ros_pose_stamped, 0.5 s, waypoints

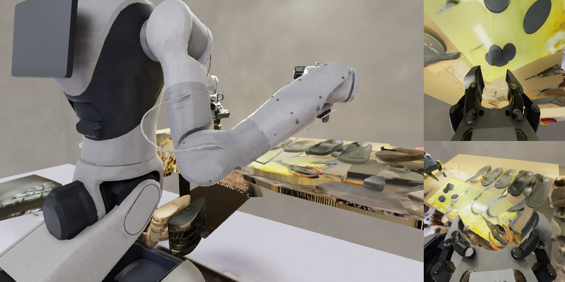R 352 -444 193, 88 37 -30, 37 -93 -5, 126. L 525 14 85, 4 -11 -99, -85 51 -8, 48. Camera -410 -588 235, 83 54 -17, 54 -84 -1
right_pose: {position: {x: 0.3516, y: -0.4438, z: 0.1928}, orientation: {x: -0.794, y: -0.139, z: -0.577, w: 0.131}}
right_gripper: {position: 0.1262}
left_pose: {position: {x: 0.5248, y: 0.0142, z: 0.0848}, orientation: {x: 0.490, y: -0.870, z: 0.055, w: 0.010}}
left_gripper: {position: 0.0482}

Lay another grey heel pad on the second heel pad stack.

left_pose: {position: {x: 0.5284, y: 0.0088, z: 0.0253}, orientation: {x: 0.572, y: -0.817, z: 0.059, w: -0.037}}
left_gripper: {position: 0.0476}
